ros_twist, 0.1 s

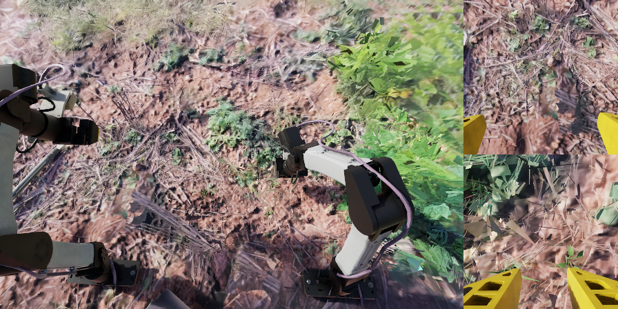R 356 -215 67, 33 3 -94, 10 -100 0, 37. L 278 392 346, 47 1 -88, 2 -100 -1, 94. Camera -122 -43 880, 56 3 -83, 5 -100 0

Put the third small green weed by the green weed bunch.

right_twist: {linear: {x: 0.012, y: -0.025, z: -0.055}, angular: {x: -0.01, y: -0.01, z: 0.02}}
right_gripper: {position: 0.038}
left_twist: {linear: {x: 0.000, y: 0.000, z: 0.000}, angular: {x: 0.00, y: 0.00, z: 0.00}}
left_gripper: {position: 0.094}
